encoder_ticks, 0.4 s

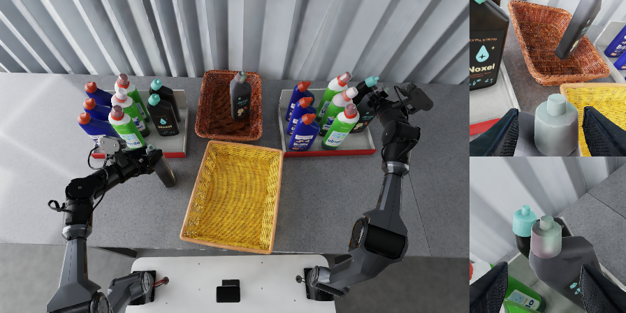R joints -21 102 -102 3 36 24, 497 -479 266, 84 -26 -48, -49 -75 -45, 56. L joints 13 74 -58 -62 50 54, 353 228 226, 73 -51 -46, -39 -86 34, 51. Camera -4 -8 926, 44 -1 -90, -2 -100 1
1812,3211,890,2086,2457,2319,56,2200,2895,1384,1339,2616,2666,51

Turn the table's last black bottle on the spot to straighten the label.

1859,3164,933,2166,2394,2188,100,2250,2855,1296,1354,2711,2563,69
